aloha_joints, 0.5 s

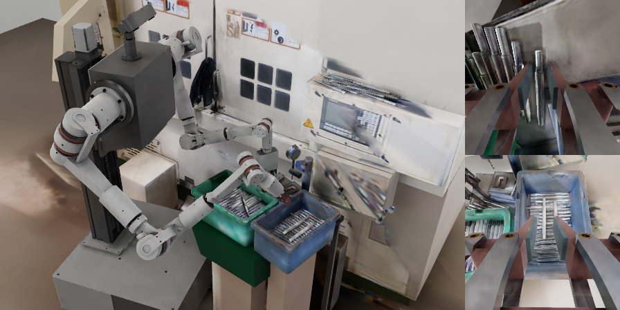R joints 149 -77 -118 -82 57 97 -22, 573 -79 223, 28 52 -81, 88 -47 0, 21. L joints 62 114 87 85 -158 111 -134, 435 202 16, 4 -4 -100, 73 68 1, 20. Camera 872 -1411 1333, -28 78 -56, 94 34 0
[1.079, 1.983, 1.525, 1.487, -2.765, 1.930, -2.332, 0.26, 2.603, -1.352, -2.057, -1.436, 0.994, 1.685, -0.387, 0.27]

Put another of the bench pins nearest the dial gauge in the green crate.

[1.082, 1.984, 1.524, 1.483, -2.765, 1.921, -2.332, 0.00, 2.601, -1.351, -2.060, -1.433, 0.993, 1.682, -0.391, 0.28]
